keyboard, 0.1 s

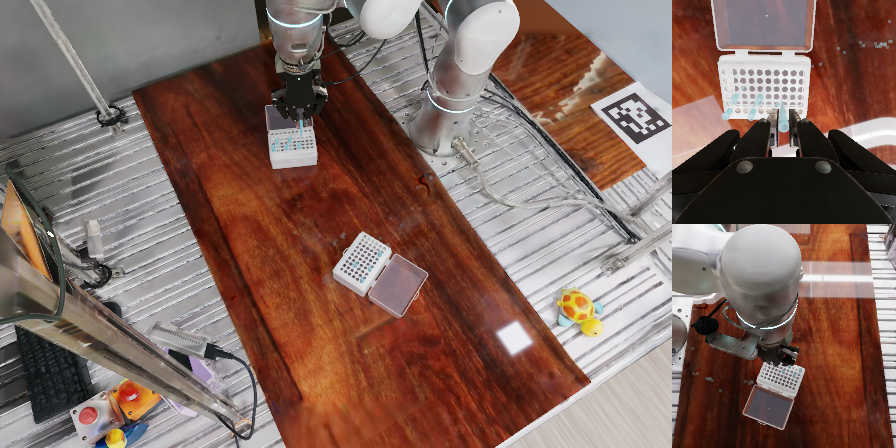R -62 870 709, 0 100 0, 99 1 16, 9. Camera 1001, 2 89 45, 100 -2 0

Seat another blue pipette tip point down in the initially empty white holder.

> x9
